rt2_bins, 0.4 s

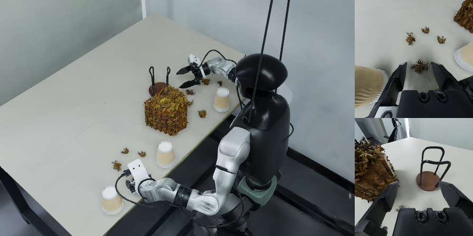R 436 -132 99, 62 70 -37, 74 -67 -3, 82. L 268 317 40, 76 -25 -60, -30 -95 2, 51. Camera -321 786 1145, 44 -52 -73, -76 -65 0

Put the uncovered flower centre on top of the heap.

0 128 128 128 128 128 128 0 129 124 103 129 129 127 127
